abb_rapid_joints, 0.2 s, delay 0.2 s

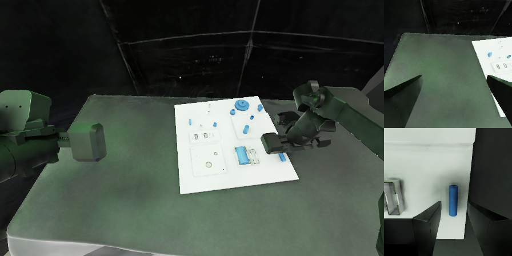R joints -4 128 107 -67 -1 -15, 438 -282 43, 4 1 -100, 18 -98 0, 35. L joints 1 70 74 -45 0 -1, 350 252 267, 75 1 -67, 2 -100 1, 86. Camera 175 -7 540, 57 6 -82, 5 -100 -4
T_ROB_R: MoveAbsJ [-4.4,127.7,106.7,-66.9,-0.6,-14.7], vmax, fine, tool0;
T_ROB_R: g_MoveTo 34.9;
T_ROB_L: MoveAbsJ [0.6,70.0,73.5,-45.2,0.0,-0.7], vmax, fine, tool0;
T_ROB_L: g_MoveTo 86.0;

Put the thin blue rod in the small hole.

T_ROB_R: MoveAbsJ [-4.4,128.4,104.2,-64.0,-0.5,-14.7], vmax, fine, tool0;
T_ROB_R: g_MoveTo 24.3;
